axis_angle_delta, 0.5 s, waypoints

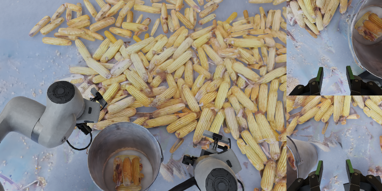R 301 -237 458, 38 -5 -93, -20 -98 -3, 47. L 392 224 451, 12 11 -99, -64 -75 -16, 47. Camera 75 -60 1332, 47 6 -88, 12 -99 0

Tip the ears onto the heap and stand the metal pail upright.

right position: -4.7 11.5 -4.9; rotation: 0.27 0.46 -0.85 13.4; gripper: 4.7
left position: 4.8 -12.9 -4.2; rotation: 0.41 0.49 -0.77 41.0; gripper: 4.7
